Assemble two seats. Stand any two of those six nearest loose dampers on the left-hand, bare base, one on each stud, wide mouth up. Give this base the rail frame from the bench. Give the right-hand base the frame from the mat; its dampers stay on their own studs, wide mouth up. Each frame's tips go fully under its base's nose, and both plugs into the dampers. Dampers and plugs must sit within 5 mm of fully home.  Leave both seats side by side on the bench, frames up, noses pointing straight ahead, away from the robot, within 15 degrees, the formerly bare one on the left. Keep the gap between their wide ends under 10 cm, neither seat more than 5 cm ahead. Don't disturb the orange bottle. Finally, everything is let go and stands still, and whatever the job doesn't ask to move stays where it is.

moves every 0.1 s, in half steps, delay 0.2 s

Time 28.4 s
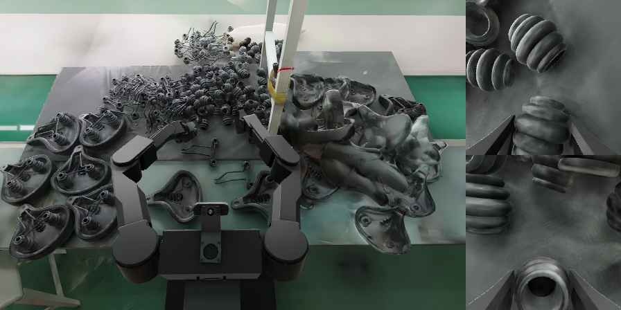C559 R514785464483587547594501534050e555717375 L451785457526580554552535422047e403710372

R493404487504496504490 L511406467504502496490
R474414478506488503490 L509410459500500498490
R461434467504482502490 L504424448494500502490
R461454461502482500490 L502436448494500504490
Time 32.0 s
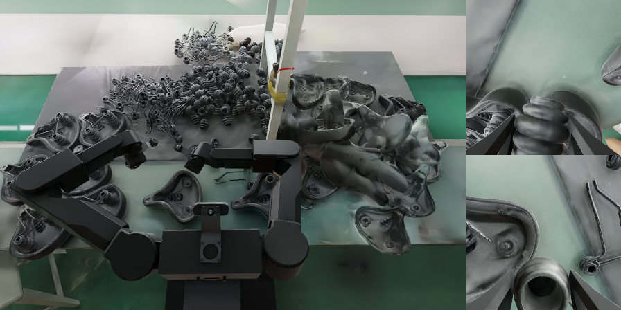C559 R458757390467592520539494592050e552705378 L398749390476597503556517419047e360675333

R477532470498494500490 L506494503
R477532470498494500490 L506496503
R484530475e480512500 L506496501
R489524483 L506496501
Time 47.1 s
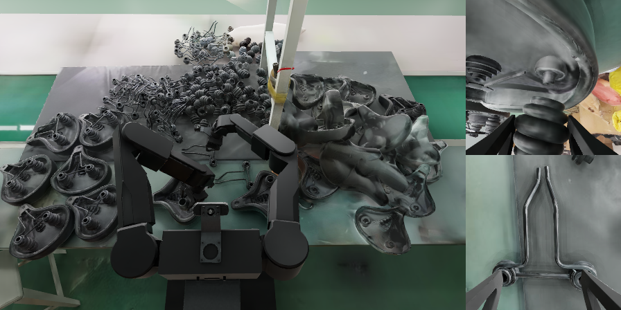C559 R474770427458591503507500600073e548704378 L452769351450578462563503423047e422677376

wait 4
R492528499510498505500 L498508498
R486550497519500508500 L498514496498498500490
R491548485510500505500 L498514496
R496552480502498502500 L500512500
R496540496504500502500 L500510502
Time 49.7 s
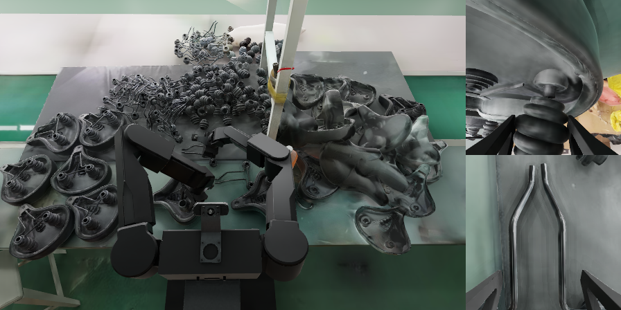C559 R467785428453587514508488599073e544712378 L452773351451578461564503423047e422681377

R498508498
R498508498
R498510498
R498508498
R498506498
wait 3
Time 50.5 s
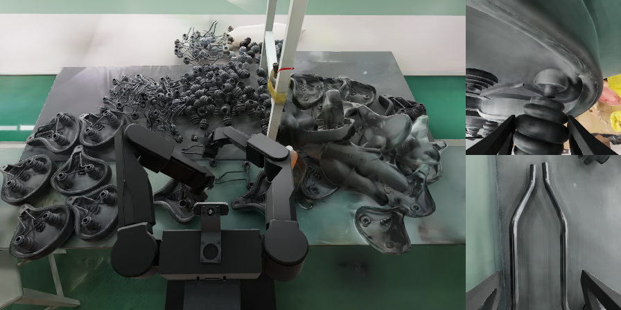C559 R467786428453587514508489599073e544713378 L452773351451578461564503423047e422681377

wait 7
L500506498
L502512498
L500512496
L501514494
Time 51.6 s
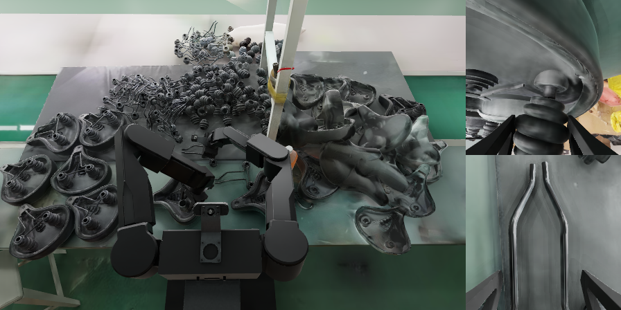C559 R467786428453587514508489599073e543713378 L452773351451578462564503423047e422681377

L502514496
L502510496
L500512494
L500514494
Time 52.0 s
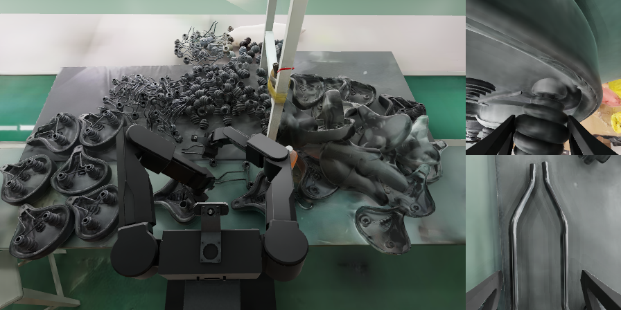C559 R467786428453587514508489599073e543713378 L452775351451578462564503423047e423682377

L500512494
L500518494
L499522492
L500500500
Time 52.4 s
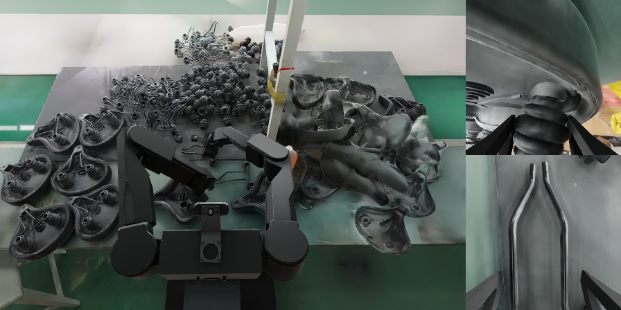C559 R467786428453587514508489599073e543713378 L453776351451578462564503423047e423683377

hold
hold
hold
hold
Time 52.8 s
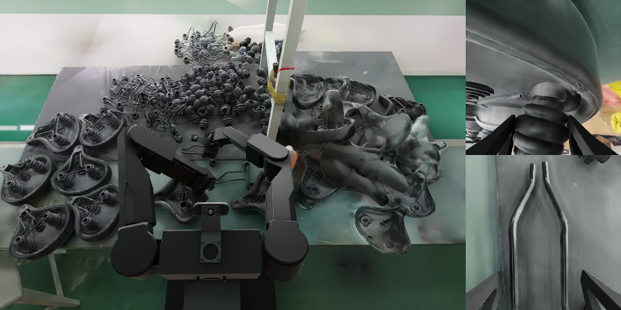C559 R467786428453587514508489599073e543713378 L453776351450578462564503423047e424683377

R500500500500500500460
R500500498500500500460
R500500500500500500469
R500500498500498500482
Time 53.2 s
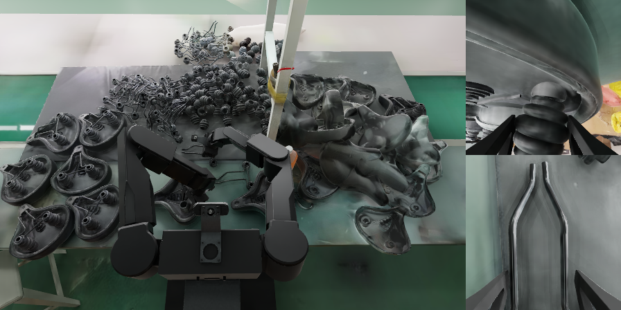C559 R467786428453587514508489599055e543713378 L453776351450578462564503423047e424683377

R500500500500500500482
R500500500500500500482
hold
hold
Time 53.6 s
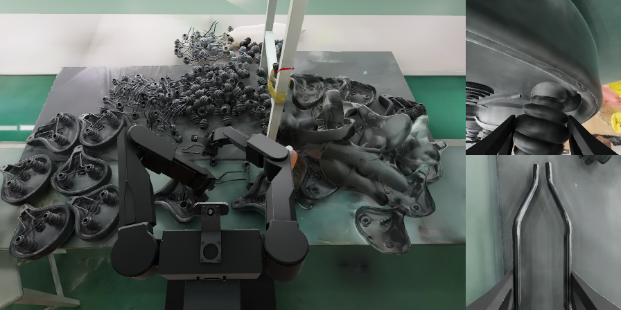C559 R467786428453587513508489599049e543713378 L453776351450578462564503423047e424683377

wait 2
R500470500 L500502500502500500527
R500440500 L500502500502500500527
R500440500 L500500498500500500522
R503424508504498504490
R509404515504502504490
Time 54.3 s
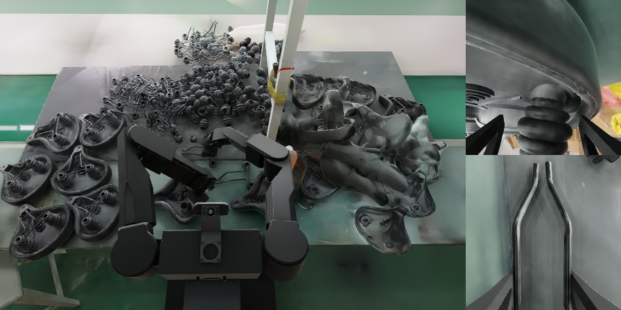C559 R466785425455588511507491599049e544712378 L453776351451578462564503423070e424683377

R508414519506502505490
R511416509506500505490
R518422495
R535418481504496498490
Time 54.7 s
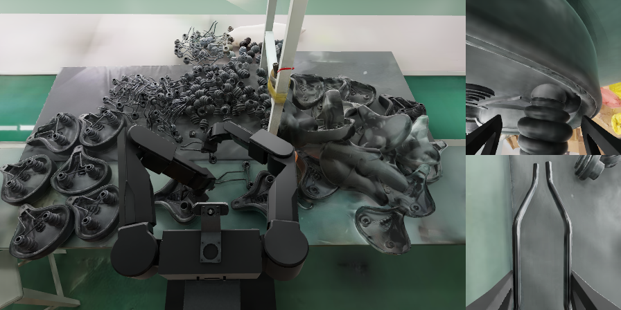C559 R467775426455589512507490599049e548707378 L453776351451578462564503423073e424683377

R546414478503494494490
R542426476503492494490
R544440470503492494490
R549448460501492492490
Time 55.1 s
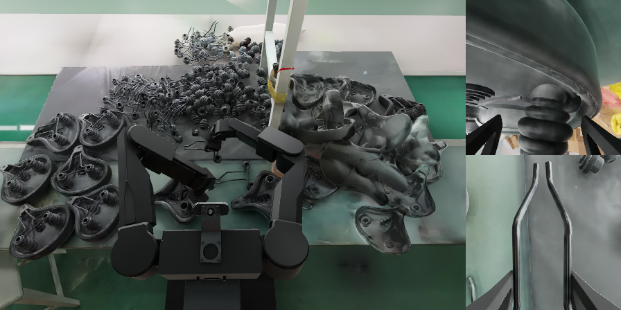C559 R474765421459591510504491600049e556702377 L453776351451578462564503423073e424683377

R558450455501492490490
R540456477504496496490
R538458475504496496490
R547460462499494490490
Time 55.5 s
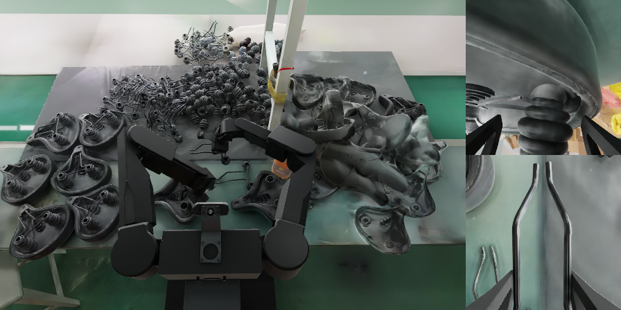C559 R482759414465593507499492600049e565697375 L453776351451578462564503423073e424683377

R560452453499492490490
R543458480504496496490
R540464475503494494490
R549468460501494490490
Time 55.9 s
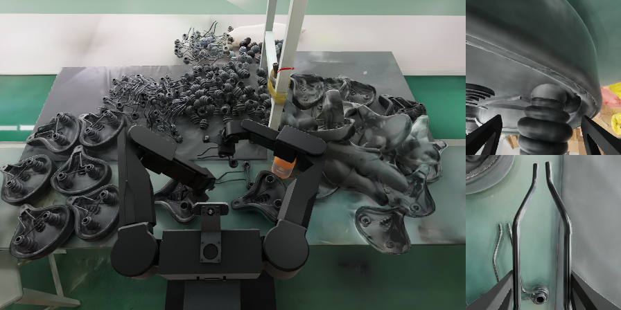C559 R491755407471596505496494600049e572693372 L453776351451578462564503423073e424683377

R558462449501492490490
R568464454503494490490
R564468453503494490490
R560472447501492492490e547452464
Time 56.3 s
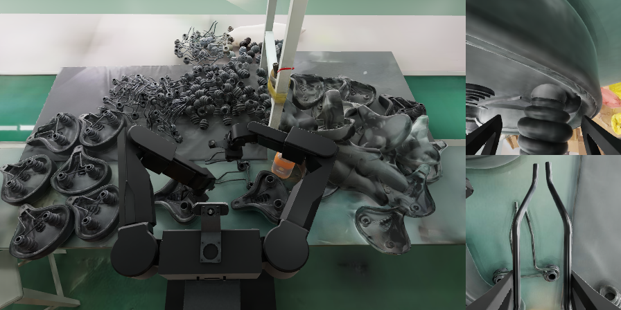C559 R500753400479598503491495599049e579689369 L453776351451578462564503423073e424683377

R560476449501492492490e547450462
R564478451503494490490
R564484447501494490490
R539484465502496496490
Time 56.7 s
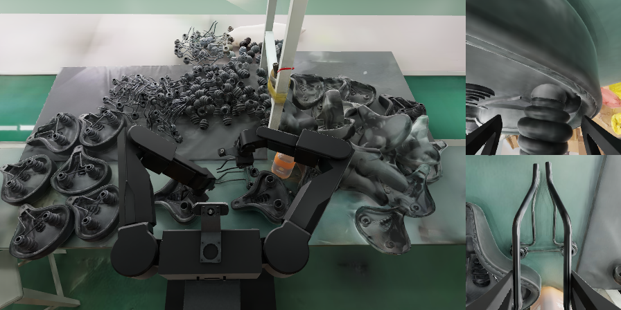C559 R511752390487599502486497599049e587683363 L453776351451578462564503423073e424683377

R539482467504496496490e528462470 L509482507
R549484460503494492490e531458465 L517466513
R568482450503494488490 L526456522
R544488468501498494490 L524466522
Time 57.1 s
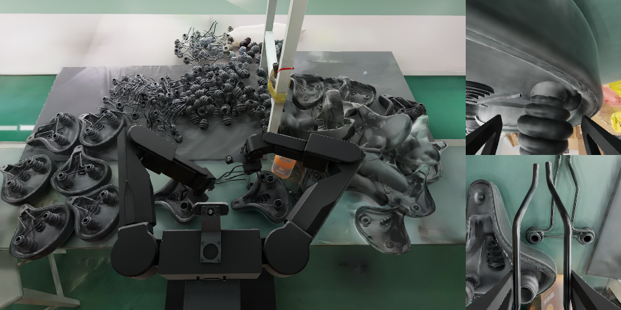C559 R520752383492600500483498598049e593681358 L453775351450577461564503423073e424683377

R539488467504496496490 L526468522
R549488460503494492490e529468461 L528464524
R560488449503494490490e536462451 L535456533
R555498459505496490490 L544452543509506491500
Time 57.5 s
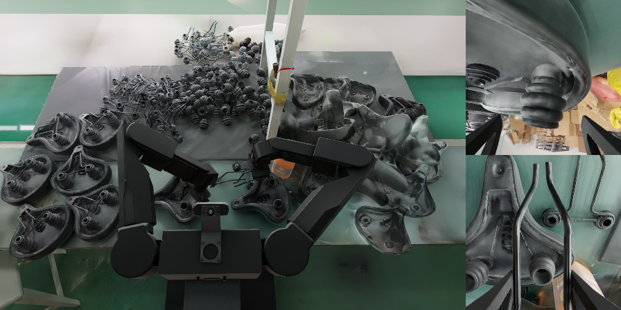C559 R528752376498600500480500598049e598677353 L456768353449577461564502423073e425678377

R539514463501496494490 L552452546513512483500
R530516469 L547456540515512483500
R524528476500498498490 L550462544515514483500e519452486
R518542478500498498490 L556464548514516481500e525452486
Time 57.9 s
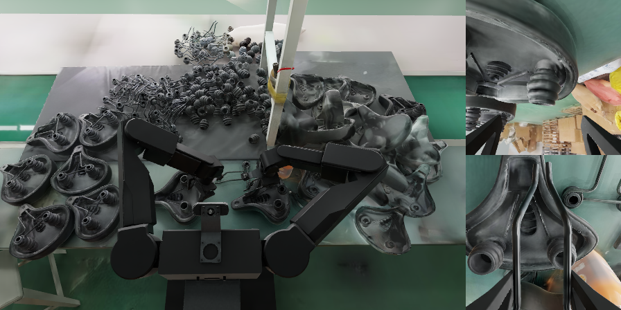C559 R538753369505600502477499597049e603675347 L463760358453581466560501420073e427671375

R514542477 L554464548515512485500
R508520481 L556472548513512483500
R505502490 L562482551512514479500
R502494496 L556484548512512481500
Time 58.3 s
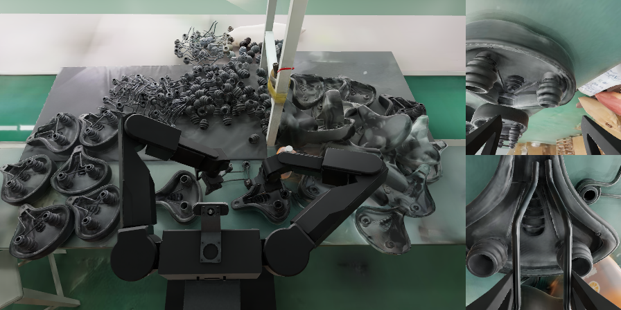C559 R541761367507600502475500597049e604679347 L471755365459588477551501414073e430664373

R502494496 L556490548510512481500e524484496
R502494496 L562496551510514479500e528488498
R502492496 L552494550511510485500
R502494496 L550500550511510483500
